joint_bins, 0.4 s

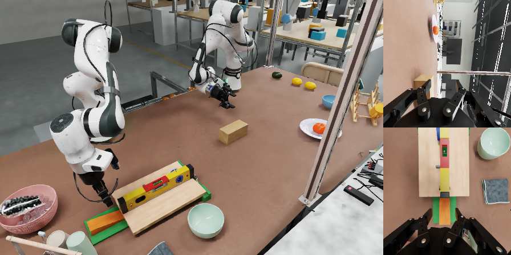R joints 14 27 -38 -112 34 127 -130, 573 -714 137, 4 17 -98, 100 -5 3, 68. L joints -62 29 -16 -148 107 83 95, 341 183 144, 100 -2 1, -1 1 100, 73. Camera 1270 -850 857, -67 51 -55, 61 79 -1

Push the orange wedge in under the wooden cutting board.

124 136 124 131 120 137 126 194 128 128 128 128 128 128 128 206
